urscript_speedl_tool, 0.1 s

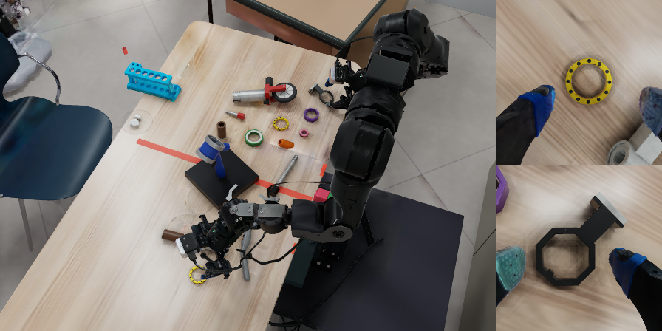R 242 1219 1075, -69 70 18, 0 -24 97, 63. L -115 1185 511, -47 86 -19, -38 0 92, 63. Camera 1240, 0 83 56, 100 0 0

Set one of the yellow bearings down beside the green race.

speedl(in_tool([0.000, 0.000, 0.000, 0.00, 0.00, 0.00]), a=5) # right
rq_move(79) # right
speedl(in_tool([0.000, 0.000, 0.000, 0.00, 0.00, 0.00]), a=5) # left
rq_move(80) # left
